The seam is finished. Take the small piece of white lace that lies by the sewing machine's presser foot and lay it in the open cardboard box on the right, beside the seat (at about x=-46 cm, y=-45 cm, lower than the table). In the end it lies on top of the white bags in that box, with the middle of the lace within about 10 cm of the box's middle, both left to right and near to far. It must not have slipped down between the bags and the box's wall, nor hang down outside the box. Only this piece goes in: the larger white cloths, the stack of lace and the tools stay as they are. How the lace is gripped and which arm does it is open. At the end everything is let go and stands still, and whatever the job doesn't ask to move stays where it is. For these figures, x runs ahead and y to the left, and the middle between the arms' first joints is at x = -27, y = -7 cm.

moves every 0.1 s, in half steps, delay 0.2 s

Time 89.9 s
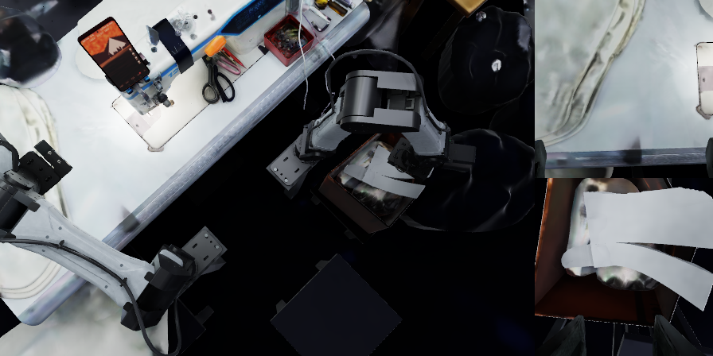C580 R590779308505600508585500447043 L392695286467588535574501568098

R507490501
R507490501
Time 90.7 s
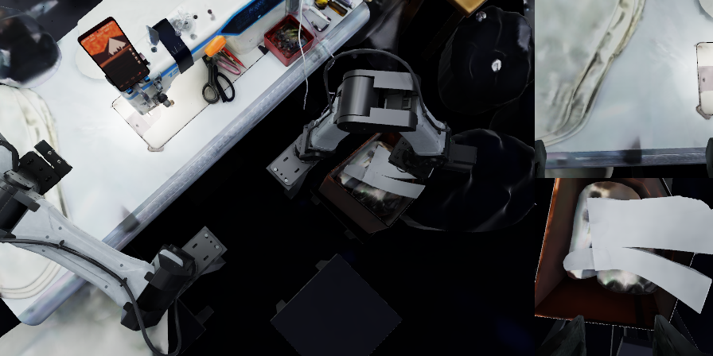C580 R590777308506599510586500449043 L392695286467588535574501568098

hold
hold
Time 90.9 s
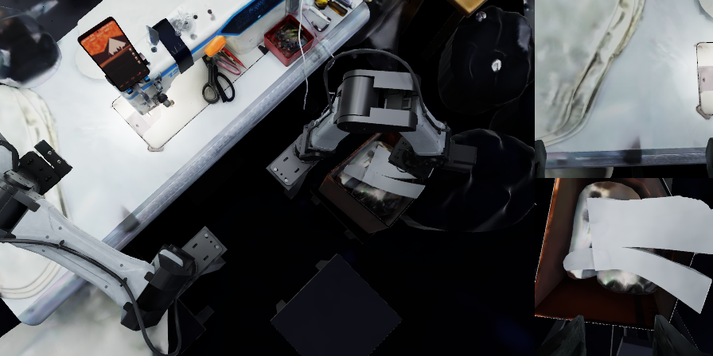C580 R590777308506599510586500449043 L392695286467588535574501568098

hold
hold
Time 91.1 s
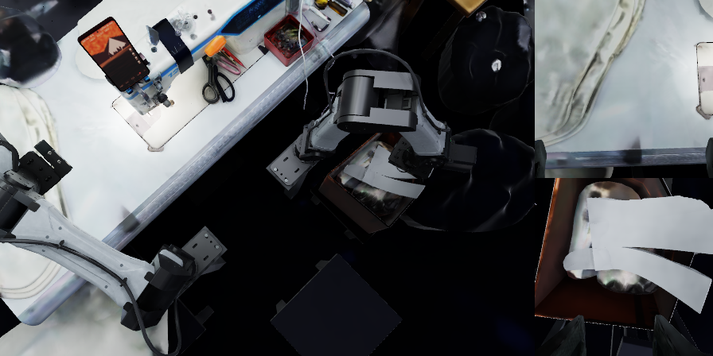C580 R590777308506599510586500449043 L392695286467588535574501568098

hold
hold
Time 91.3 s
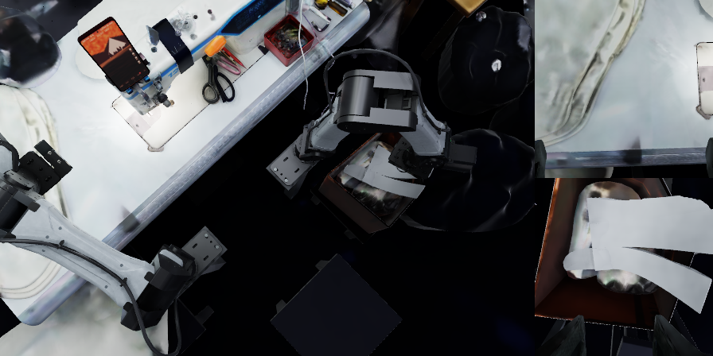C580 R590777308506599510586500449043 L392695286467588535574501568098

hold
hold
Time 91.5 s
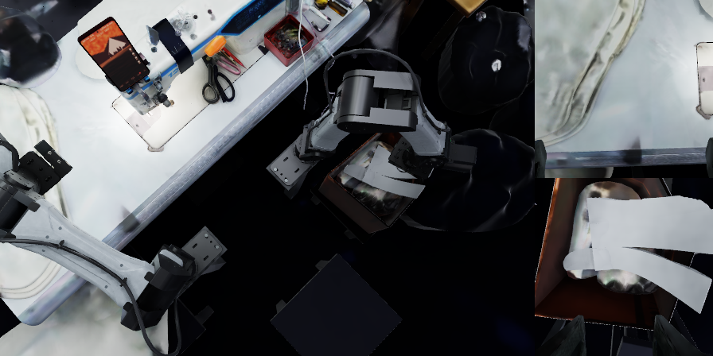C580 R590777308506599510586500449043 L392695286467588535574501568098

hold
hold
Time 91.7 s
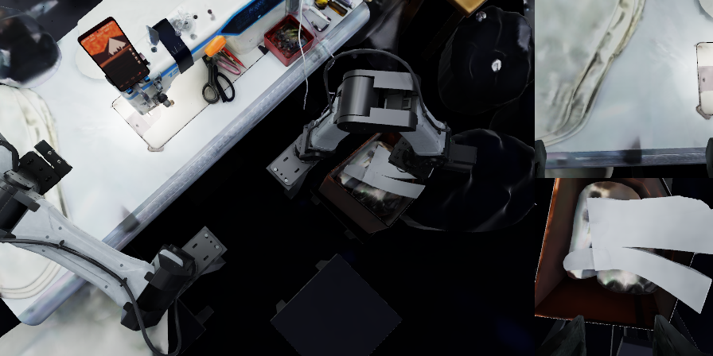C580 R590777308506599510586500449044 L392695286467588535574501568098

done
